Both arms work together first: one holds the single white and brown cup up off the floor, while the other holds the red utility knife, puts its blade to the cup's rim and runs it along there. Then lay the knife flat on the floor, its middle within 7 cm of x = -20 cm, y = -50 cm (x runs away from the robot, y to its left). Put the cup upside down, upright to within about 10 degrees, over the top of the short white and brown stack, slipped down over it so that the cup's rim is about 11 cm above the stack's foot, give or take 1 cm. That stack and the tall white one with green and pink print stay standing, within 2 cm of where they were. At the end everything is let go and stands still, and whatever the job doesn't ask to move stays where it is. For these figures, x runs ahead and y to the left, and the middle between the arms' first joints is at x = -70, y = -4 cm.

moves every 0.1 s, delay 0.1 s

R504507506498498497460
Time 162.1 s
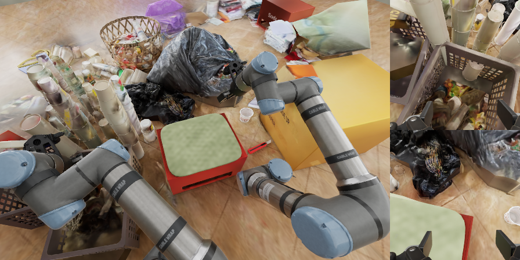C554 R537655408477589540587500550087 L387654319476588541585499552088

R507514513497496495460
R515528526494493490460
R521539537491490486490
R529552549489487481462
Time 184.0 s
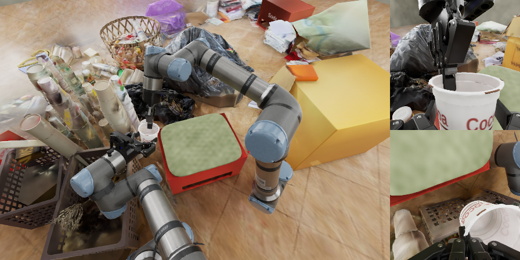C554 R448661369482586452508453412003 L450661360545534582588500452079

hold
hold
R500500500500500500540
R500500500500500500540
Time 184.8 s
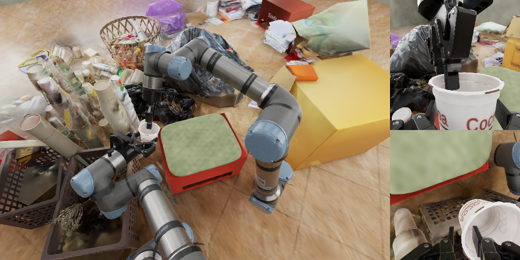C554 R448658369482586452508453412036 L451660360546534582587500451079

R526461528501499498500
R535467528502498497500
R555481527504496495500
R570493525505494494500
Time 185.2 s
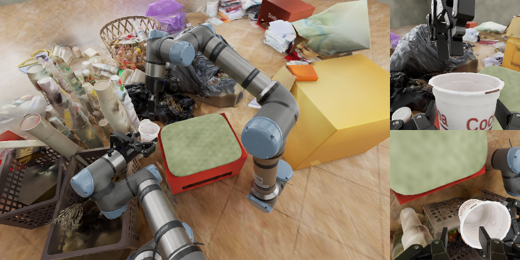C554 R453649375483586453509454412047 L451661360546534582587500452079

R588502524507492492500
R600509523508491491500
R608513524508490490500
R613515524508490489500
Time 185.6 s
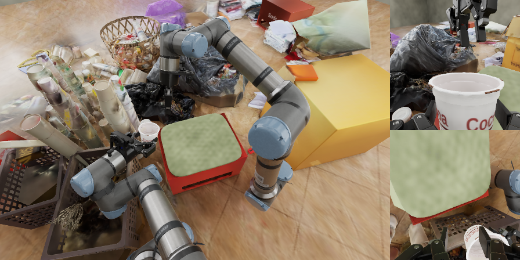C554 R472648382490590457511458410047 L450660360545534582587500452079

R615516524508489489500
R616517523508489489500
R616517523509489489500
R616517523509489489500
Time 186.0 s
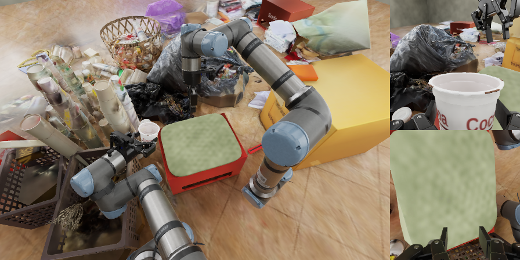C554 R499652388502593463516463408047 L450660360545534582587500452079

R616517523509489489500
R616517524509489489500
R614522522509489489500
R612528521509489488500
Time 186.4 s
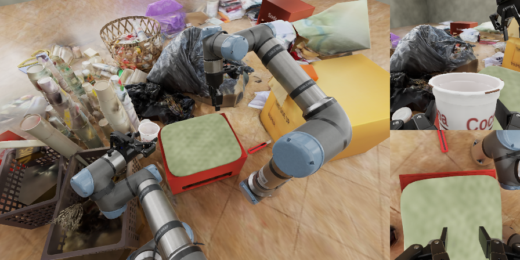C554 R527656394513595471522469407047 L451660360545534582587500452079

R604543516509489488500
R596556511509489488500
R581573504509488488500
R568586499509488488500
